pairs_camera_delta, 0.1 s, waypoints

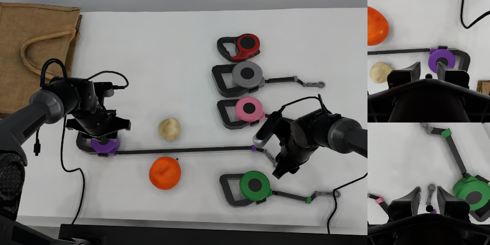R 258 95 814, 7 40 92, -68 69 -24, 29. L -188 32 816, 8 40 92, -100 -1 9, 30. Camera 864, -7 -38 -92

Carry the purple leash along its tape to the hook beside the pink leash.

R: position x=-19 y=-13 z=+8 rotation rx=+0.4 ry=+1.9 rz=+4.6 grip=+1 | L: position x=-56 y=-13 z=+22 rotation rx=+0.2 ry=+0.8 rz=+3.3 grip=+1
